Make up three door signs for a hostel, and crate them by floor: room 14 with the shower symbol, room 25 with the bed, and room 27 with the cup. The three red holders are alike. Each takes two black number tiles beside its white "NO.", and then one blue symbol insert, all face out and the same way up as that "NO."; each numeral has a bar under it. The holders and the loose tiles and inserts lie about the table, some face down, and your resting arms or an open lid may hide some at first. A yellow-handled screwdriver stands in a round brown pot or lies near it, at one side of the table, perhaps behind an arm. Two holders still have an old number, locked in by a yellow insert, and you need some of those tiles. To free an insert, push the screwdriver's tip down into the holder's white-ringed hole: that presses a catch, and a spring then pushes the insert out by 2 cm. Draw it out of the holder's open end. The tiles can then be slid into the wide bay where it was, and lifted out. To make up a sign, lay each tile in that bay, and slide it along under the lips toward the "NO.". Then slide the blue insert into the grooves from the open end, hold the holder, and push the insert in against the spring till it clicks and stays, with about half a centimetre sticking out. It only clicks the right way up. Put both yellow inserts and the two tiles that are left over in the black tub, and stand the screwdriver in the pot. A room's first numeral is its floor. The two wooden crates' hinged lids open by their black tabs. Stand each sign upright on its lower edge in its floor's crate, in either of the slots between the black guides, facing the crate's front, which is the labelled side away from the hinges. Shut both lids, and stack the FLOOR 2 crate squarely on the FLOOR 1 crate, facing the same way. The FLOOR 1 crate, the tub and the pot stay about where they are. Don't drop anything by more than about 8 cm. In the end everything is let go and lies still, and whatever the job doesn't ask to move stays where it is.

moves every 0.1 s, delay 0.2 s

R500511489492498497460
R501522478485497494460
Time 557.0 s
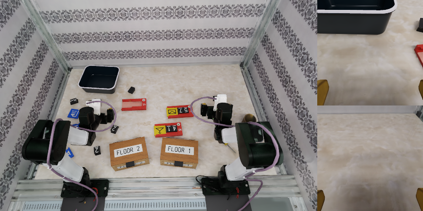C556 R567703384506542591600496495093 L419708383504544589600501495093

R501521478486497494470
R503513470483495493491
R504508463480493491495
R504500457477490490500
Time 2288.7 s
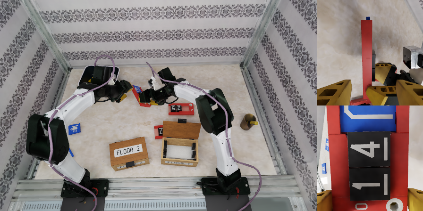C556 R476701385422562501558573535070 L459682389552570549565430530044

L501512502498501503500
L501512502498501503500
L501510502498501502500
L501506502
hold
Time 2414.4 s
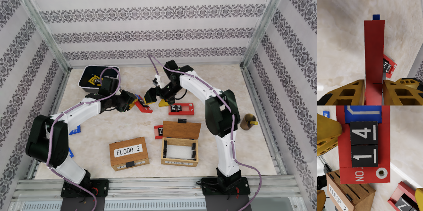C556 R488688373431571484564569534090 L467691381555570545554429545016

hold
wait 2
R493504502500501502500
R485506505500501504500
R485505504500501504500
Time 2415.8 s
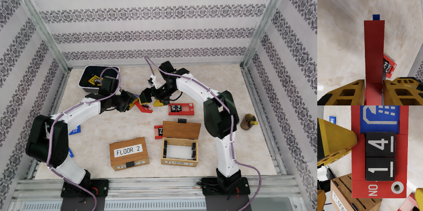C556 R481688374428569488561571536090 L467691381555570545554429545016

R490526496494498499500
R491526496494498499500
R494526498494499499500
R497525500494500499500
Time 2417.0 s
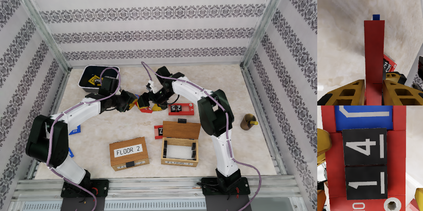C556 R479696372430569483562572532090 L467691381555570545554429545016

R499495501
R499496502
R499496502
R500497501
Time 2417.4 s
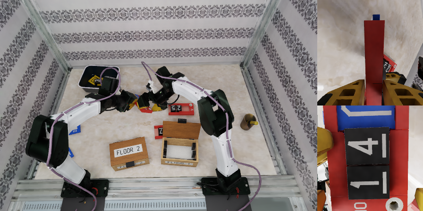C556 R478696372429568482562572532090 L467691381555570545554429545016

hold
hold
hold
R501500499500500500469
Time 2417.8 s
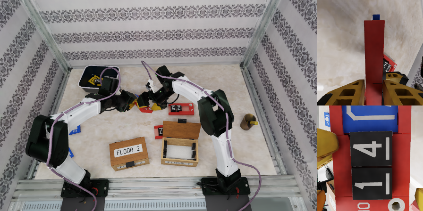C556 R478695372429568483561572532090 L467691381555570545554429545016

R501500499500500500469
R501500499500500500484
R500499499500500501490
R500499499500500501490
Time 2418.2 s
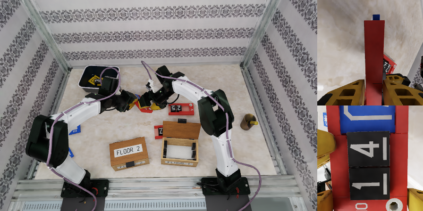C556 R478695373429569483562572532070 L467691381555570545554429545016

R500499499500500501490
R500499499
R500499499
R500499499 L499500500500499500522
R500499499 L499500500500499500522
R500498499 L499500499500500500515
R499495501 L498504496
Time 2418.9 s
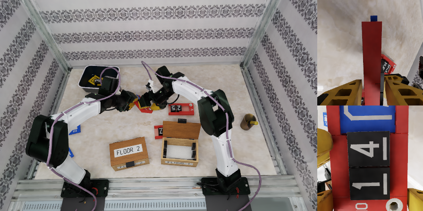C556 R479696372430569482562572532070 L467690382555569546553428544036

R499494502 L498504496
R499494501 L499504496
R498495501 L493502488496501502500
R499495501 L488500479494501503500
R499495501 L480491473493501503500
R499495501 L475483470494501503500
R500496501 L474483471495501503500
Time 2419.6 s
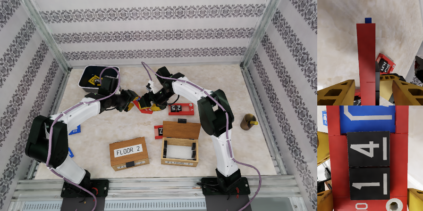C556 R479696372429568482562572532070 L466689380555570545553429546036

R500496501 L482491477495502503500
R500496501 L488494485496502503508
R500496501 L491493492497501503508
R500496501 L492488496499501503500
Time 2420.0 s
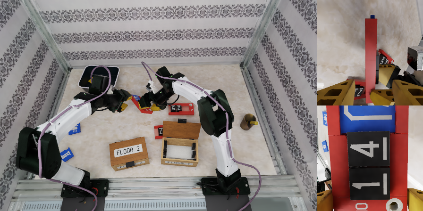C556 R479696372429568482562572532070 L460683375554572545553430548040

R500496501 L493487498
R500497501 L496494497
L498501497
L500506497499501502500
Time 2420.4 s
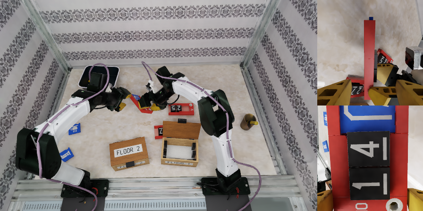C556 R478695372429568483561572532070 L459680376553572545553430548044

L503508498
L504510499
L503510500
L502510500
L501511499498501502500
L500511499498501503500
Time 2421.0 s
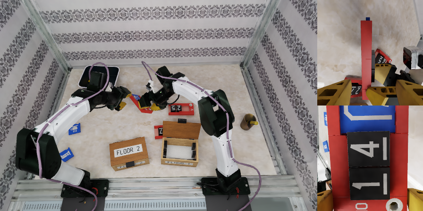C556 R478695372429568483561572532070 L460679376554571546553430547044

L500511499498501503500
L500510499498501502500
L500509499
L500506499
